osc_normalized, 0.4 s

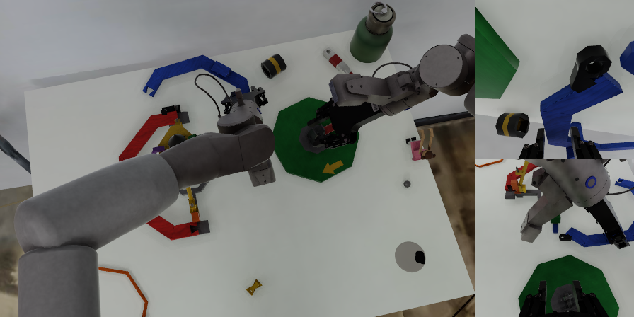R 451 -185 101, 1 71 -71, 100 -1 0, 35. L 589 -73 36, 65 -13 -75, -1 98 -18, 34. Camera 156 33 960, 31 -6 -95, -21 -98 0

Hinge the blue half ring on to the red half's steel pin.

[0.000, 0.000, 0.000, 0.000, 0.000, 0.000, -0.02, 0.006, 0.001, -0.007, 0.000, 0.004, 0.004, 1.00]
